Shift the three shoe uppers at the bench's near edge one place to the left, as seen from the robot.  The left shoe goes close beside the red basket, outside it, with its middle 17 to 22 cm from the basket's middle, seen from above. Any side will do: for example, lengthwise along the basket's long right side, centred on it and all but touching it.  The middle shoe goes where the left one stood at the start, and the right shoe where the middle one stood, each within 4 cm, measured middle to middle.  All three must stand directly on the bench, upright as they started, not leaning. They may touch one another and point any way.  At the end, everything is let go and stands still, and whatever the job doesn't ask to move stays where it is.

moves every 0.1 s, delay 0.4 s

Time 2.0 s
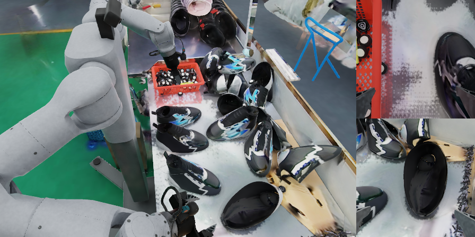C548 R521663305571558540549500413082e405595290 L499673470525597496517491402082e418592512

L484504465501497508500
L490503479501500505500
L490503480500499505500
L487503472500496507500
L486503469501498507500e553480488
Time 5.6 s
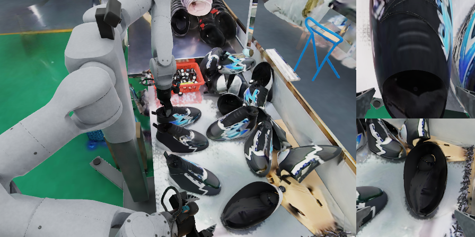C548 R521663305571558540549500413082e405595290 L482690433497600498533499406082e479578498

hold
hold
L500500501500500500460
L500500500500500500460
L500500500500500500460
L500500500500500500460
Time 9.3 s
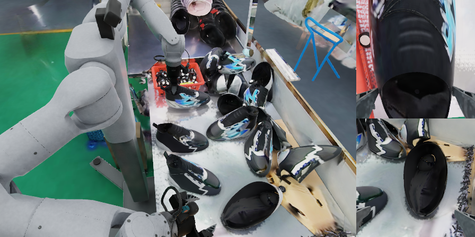C548 R521663305571558540549500413082e405595290 L493685469497600500505500400074e448574512

L500507501
L500507501
L501507500
L501506500
L501506500
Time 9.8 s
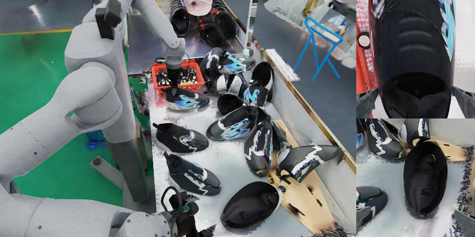C548 R521663305571558540549500413082e405595290 L493689470496600500505500400074e451575511

L501504501
hold
hold
hold
L500501501500501500514
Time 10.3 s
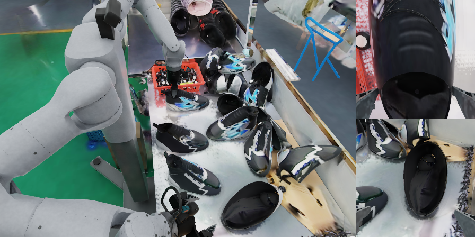C548 R521663305571558540549500413082e405595290 L493691470496600500505500400074e453575511

L500500500500501500509
L500500500500500500508
hold
hold
hold
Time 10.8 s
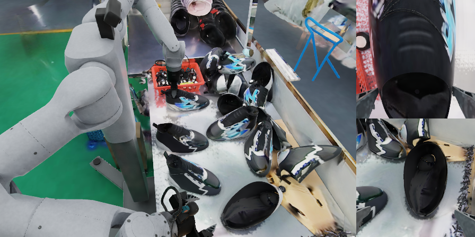C548 R521663305571558540549500413082e405595290 L493691470496600500504500400081e452575511

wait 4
L500478499
L500456498
L504457480499501498500
L504469463499502497500
L500484460500504499500
L499495463501504499500
L497500464501504500500
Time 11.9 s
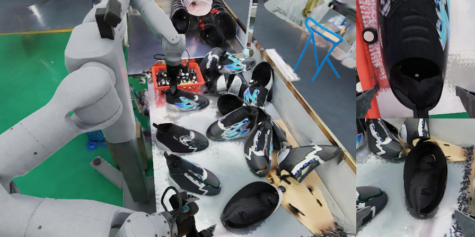C548 R521663305571558540549500413082e405595290 L492679467495600499505500400082e450572511

L496501463500504501500
L497501463500504501500
L496501464500504500500
L496501464500504500500
L496501463500504501500
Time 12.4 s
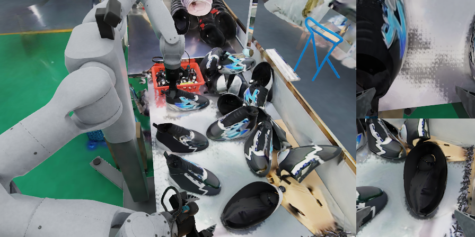C548 R521663305571558540549500413082e405595290 L492675447497600500501500400082e464566504

L497500463500504500500
L498500463500503500500e529510476
L498501463500503500500e528513476
L498501465
L498501477
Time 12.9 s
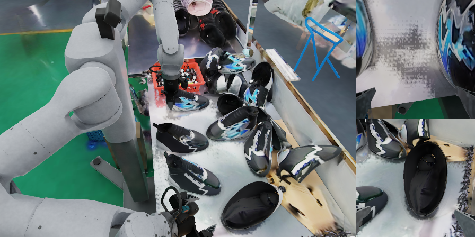C548 R521663305571558540549500413082e405595290 L491675429497600500497500400082e480565492

L499501482500502500500
L499500482
L499500482
L500500486500502500500e508510492
L500500489e506510495
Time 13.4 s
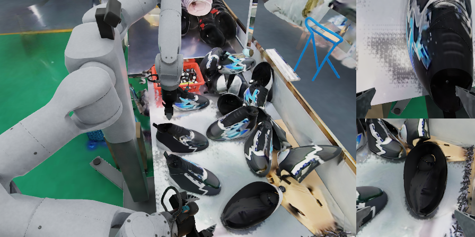C548 R521663305571558540549500413082e405595290 L489676415497600500494500400082e491569482

L499501489
L500501492
L500500493
L500500493
L500500493
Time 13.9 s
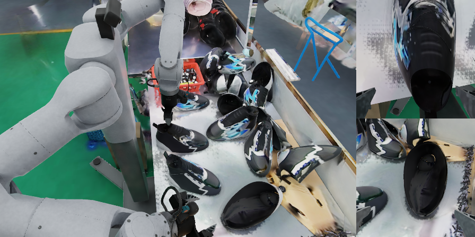C548 R521663305571558540549500413082e405595290 L489676408497600501492500400082e495571476

L500500494
L500500496
hold
hold
hold
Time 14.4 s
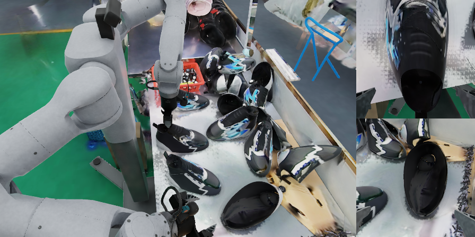C548 R521663305571558540549500413082e405595290 L489676405497600501492500400082e496572474

L497511499500502500500
L495519498
L492521499
L494515499
L497512500
L499511500
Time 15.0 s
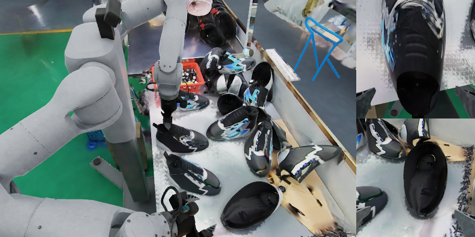C548 R521663305571558540549500413082e405595290 L488679404497600500490500400082e498574472

L500510501
L499508501e502496493
L500507501e502494492
L501506502
L501506501
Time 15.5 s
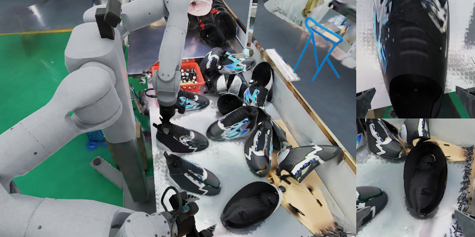C548 R521663305571558540549500413082e405595290 L487685404497600501490500401082e499578469

L500507500
L500505500
L500502500
Le500496498
hold
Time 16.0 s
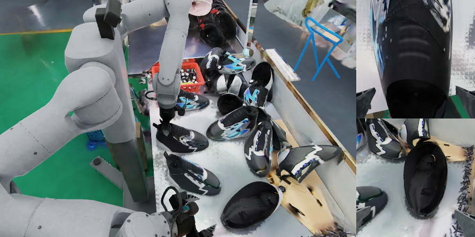C548 R521663305571558540549500413082e405595290 L487689404497600501490500400082e500577467

hold
hold
hold
L501500501500501500460
L500500501500501500460
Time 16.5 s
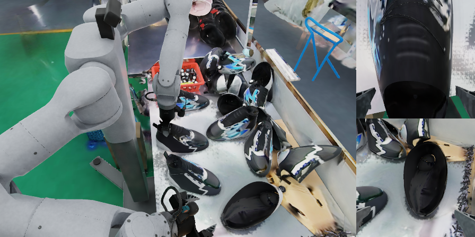C548 R521663305571558540549500413082e405595290 L487689404496600501490500401082e501578466

L500500500500500500460
L500500500500500500460
L500500500500500500460
hold
hold
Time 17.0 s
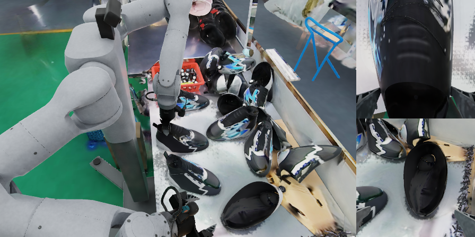C548 R521663305571558540549500413082e405595290 L487689404496600501490500401070e500577466

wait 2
L500494500
L500488500
L500479503
L499473507
L501482505
L501494502
hold
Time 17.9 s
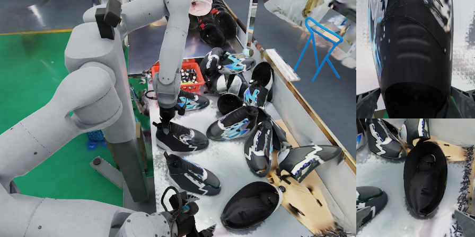C548 R521663305571558540549500413082e405595290 L486685405496600501490501401070e500575468

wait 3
L498499515
L497498530
L497498530
L496497530500498500490
L496497533e474496534
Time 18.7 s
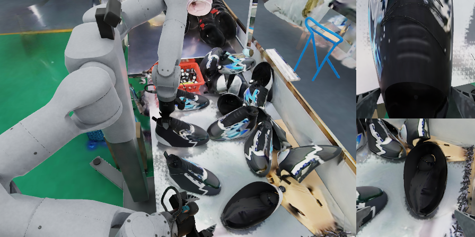C548 R521663305571558540549500413082e405595290 L486680408497600500489500401070e496571473

L496498530e475498531
L496499530
L496499532500498500490
L496499529
L497507518
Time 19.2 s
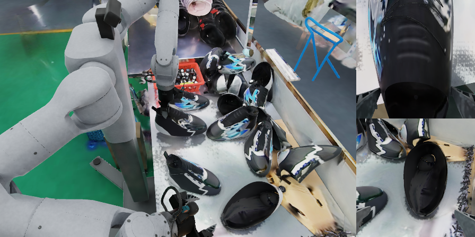C548 R521663305571558540549500413082e405595290 L485679424497600501490500401070e486568487

L499514510
L498515506
L498512505
L499510502
L499509501
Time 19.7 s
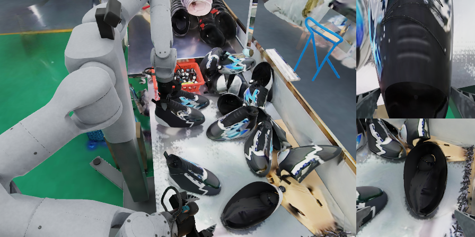C548 R521663305571558540549500413082e405595290 L484682436497600501491500400070e477568496

L499508500
L499507500e508496492
L500507500e509495491
L501506502
L501506501
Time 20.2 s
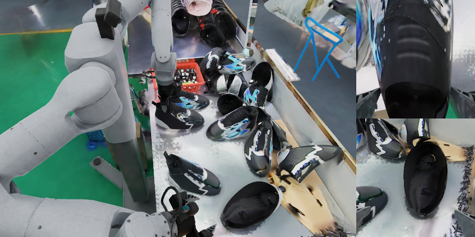C548 R521663305571558540549500413082e405595290 L484686437497600501492500400070e479570496

L500504500
L500502500e503497496
Le503497497
hold
hold
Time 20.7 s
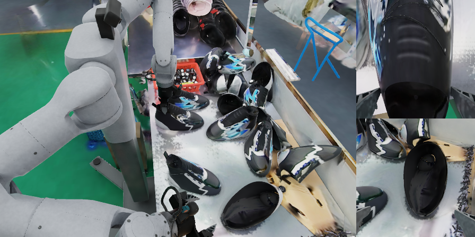C548 R521663305571558540549500413082e405595290 L484689437497600501492500400070e481570494

hold
L500501500500500500514
L500501500500500500513
L500500500500500500511
hold
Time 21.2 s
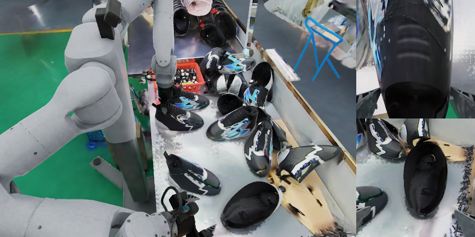C548 R521663305571558540549500413082e405595290 L484689437497600501491500400070e482569493

hold
hold
hold
hold
hold
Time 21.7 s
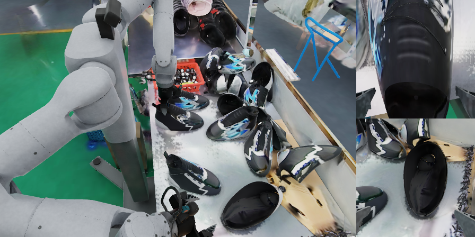C548 R521663305571558540549500413082e405595290 L484689437497600501492500400082e481568493

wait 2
L501479497
L502457495
L509463481499501497500
L512479470499502496500
L508488469499504497500
L508495468499504497500e520509483
L508499466499503497500e524515480
L507500464499503498500
L507500464500504498500
